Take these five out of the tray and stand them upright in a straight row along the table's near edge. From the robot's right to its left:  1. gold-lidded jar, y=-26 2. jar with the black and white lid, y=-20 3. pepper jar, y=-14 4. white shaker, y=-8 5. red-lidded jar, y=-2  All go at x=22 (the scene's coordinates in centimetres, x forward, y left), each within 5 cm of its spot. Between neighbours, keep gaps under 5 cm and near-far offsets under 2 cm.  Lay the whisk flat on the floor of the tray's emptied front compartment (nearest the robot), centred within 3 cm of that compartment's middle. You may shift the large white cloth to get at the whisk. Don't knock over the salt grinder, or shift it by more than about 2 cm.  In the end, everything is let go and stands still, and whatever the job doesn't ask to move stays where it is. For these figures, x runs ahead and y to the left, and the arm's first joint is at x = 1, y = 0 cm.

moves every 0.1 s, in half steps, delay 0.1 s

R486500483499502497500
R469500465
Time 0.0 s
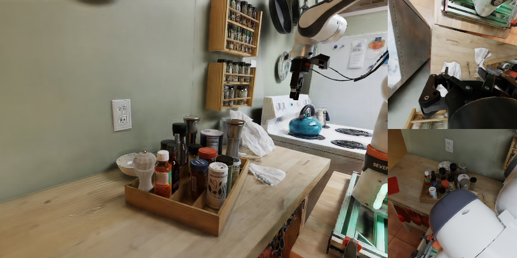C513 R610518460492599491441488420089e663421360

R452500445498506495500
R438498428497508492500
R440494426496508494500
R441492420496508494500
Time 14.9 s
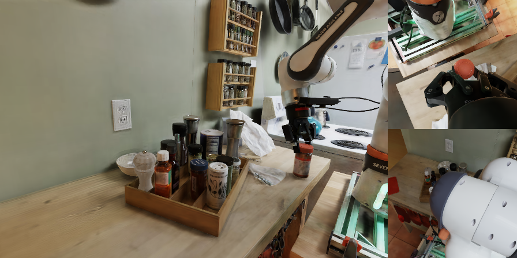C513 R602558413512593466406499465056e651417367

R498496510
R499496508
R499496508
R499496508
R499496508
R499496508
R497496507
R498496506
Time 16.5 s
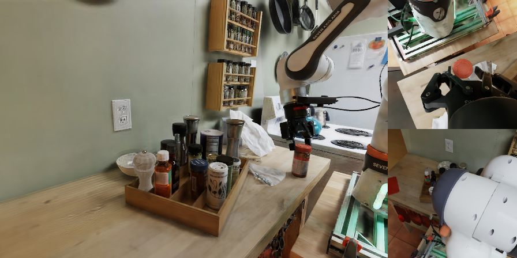C513 R601558416512593466406500465075e650417368

R492416514
R488388519
R465374507503508499500
R445372492504516500500
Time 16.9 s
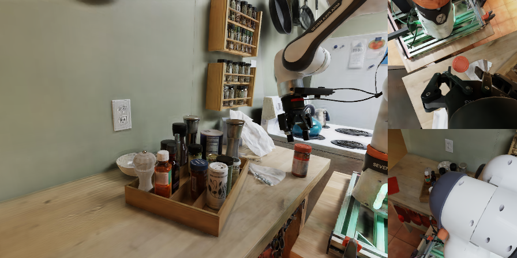C513 R599546420513593465407499464075e652418365

R429400467506524501500
R418428447506530501500
R413454434504532500500
R413470428503532499500
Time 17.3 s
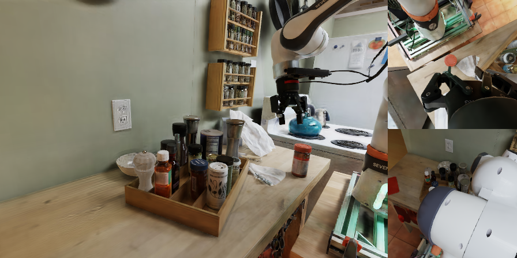C513 R588534418508595469403500475075e656419359

R411476429503534499500
R409480433504534502500
R432486451504526502500
R431490453506526502500
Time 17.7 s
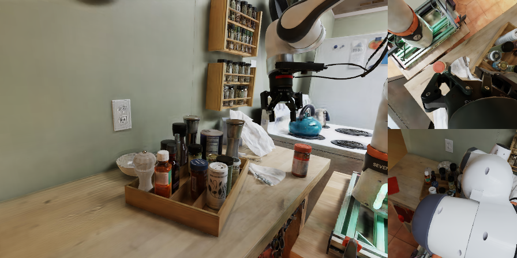C513 R575532409504595470401501490075e656420358

R425492452506528502500
R411494444506532502500
R429496452504526502500
R427500451502526501494
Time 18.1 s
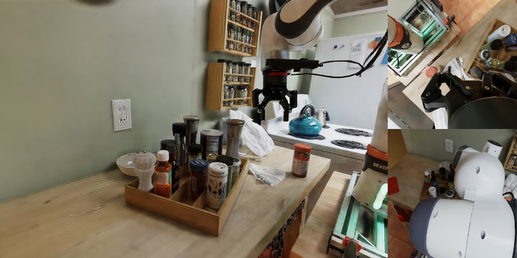C513 R566531404500596474400500500075e655420357

R420504453502530501494
R407508447502534501500
R426508455501528498500
R425512452498528499500
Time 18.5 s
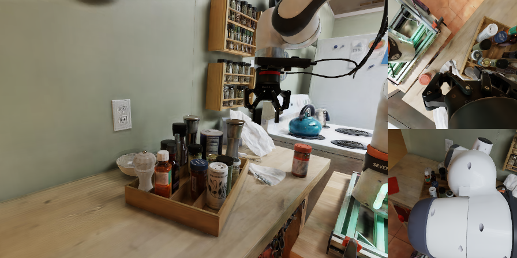C513 R555531399497597477401500513069e652419358

R420514453496532498500
R408516445496536500500
R426514453496528500500
R425520452494528499500
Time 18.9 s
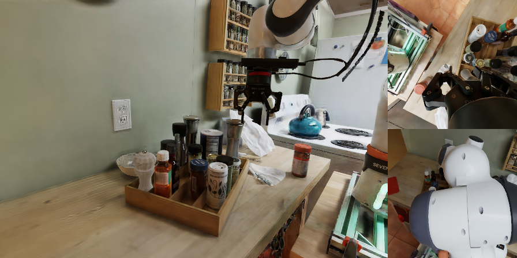C513 R546532394494597478403499525069e647418360

R421524451494532499500
R412528447494536499500
R428522454494528499500
R438530456494524499500
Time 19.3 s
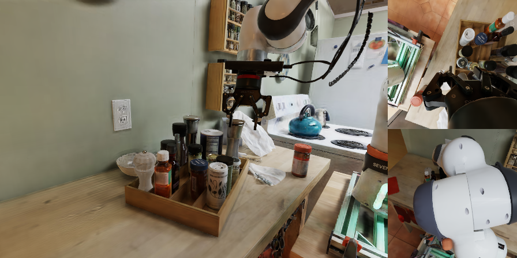C513 R536535390491597479407499537069e641417364

R447536460494522499500
R453538462496520500500
R458536460496518500500
R463532465496516500500
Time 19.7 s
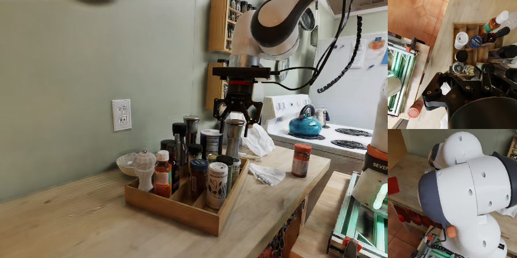C513 R530540387489597479410499544069e635417368

R474520469496512500500
R479518473496510500500
R484516476496508500500
R486518477496506500500
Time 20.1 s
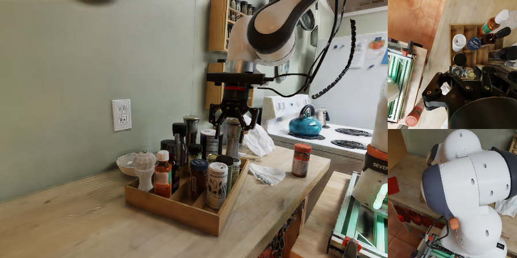C513 R527543385489597479411500546069e631417370

R489520476496506500500
R489520476497506501500
R490520474497506501500
R491514476497506501500
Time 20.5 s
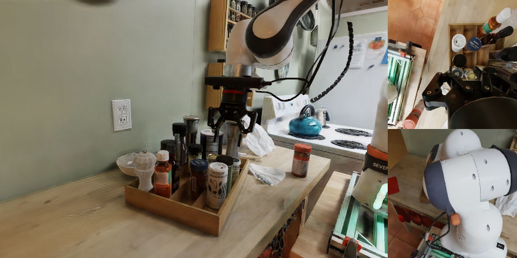C513 R526546385488597479411500546069e629417371

R492510477497506501500
R495506481498506499500
R495502481498506499500
R495502481498506499500
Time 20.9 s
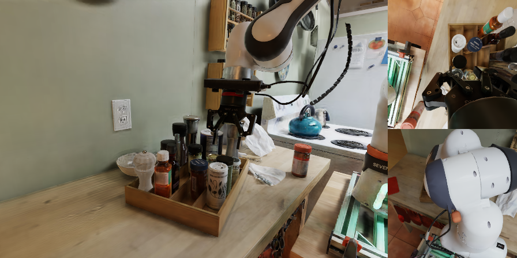C513 R526547384488597479411500547069e628417372

R495500481
R497502481
R497502481
R497502481
R497502481
R497502481
R496502483
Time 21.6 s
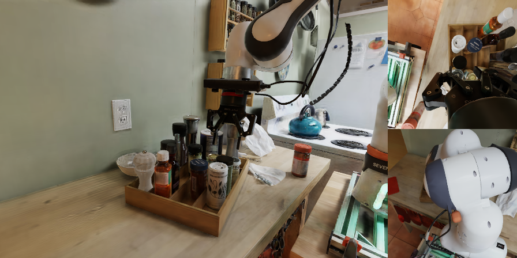C513 R526547383489597479412500547069e628417372

R498500490
R500500496
hold
hold
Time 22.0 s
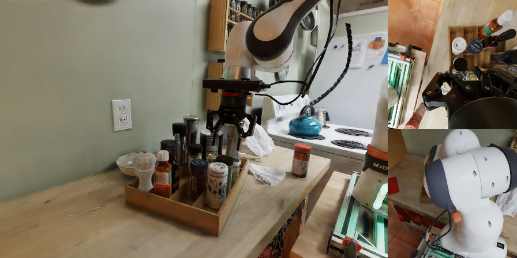C513 R526547382489597479412500548069e627417372

R499518497
R500534496
R498552490
R499566487
R501564487
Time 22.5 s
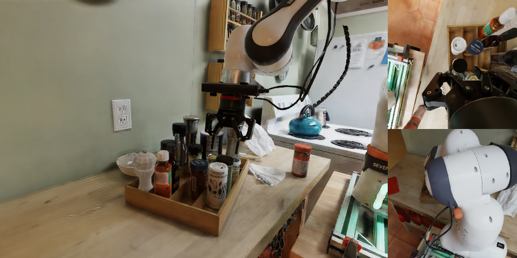C513 R524552381488597479413500549069e624418375

R501556487
R503536493
R505520498
R506506501
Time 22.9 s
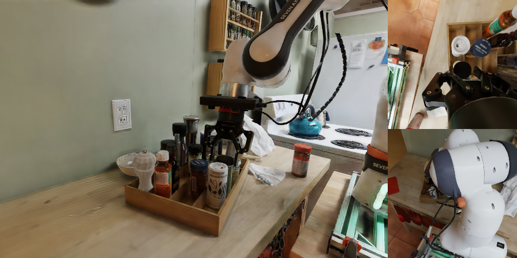C513 R524559380488597477413501549069e619419378

R506500502
R506498502
R506498502
R506498502502500501460
R506498502502500501460
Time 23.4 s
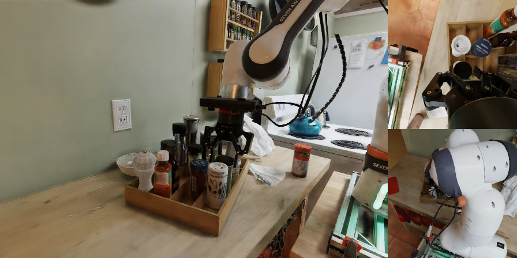C513 R524559380488597477413501549066e618419379

R506498502502498501460
R506498502502498501460
R506500502502500501460
R506500502502500501460
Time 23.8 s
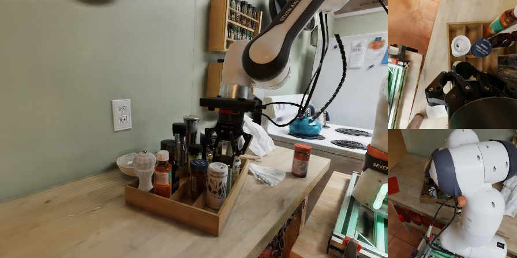C513 R524559379488597477413501549051e618419378

R506500502502500501460
R506500502
R506500502
R506500502
R506500502
R506476502
R506452502
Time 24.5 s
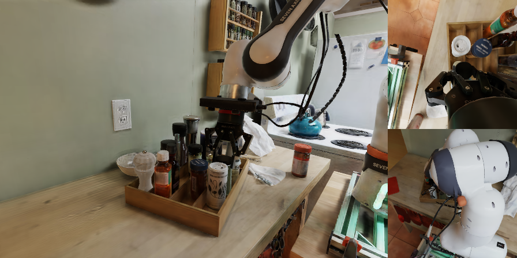C513 R524558379488597478413500549051e620419377

R506412502
R506374502
R512342498
R518324493
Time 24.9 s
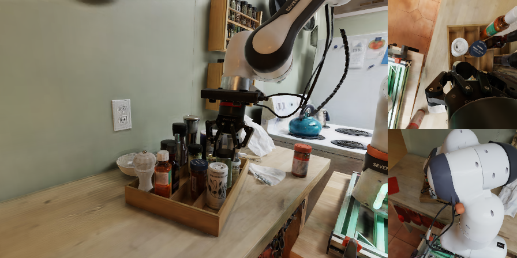C513 R524549380487597479413499549051e627418372

R553338477496498498490
R586362461496494498490
R609402464496492498490
R621436476498490499490
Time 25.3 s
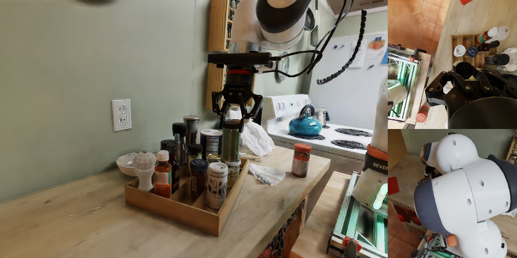C513 R530529377488597479412499548051e643418362

R625460488498490499490
R615474517498490499490
R603478538496490500490
R595480554496488500490
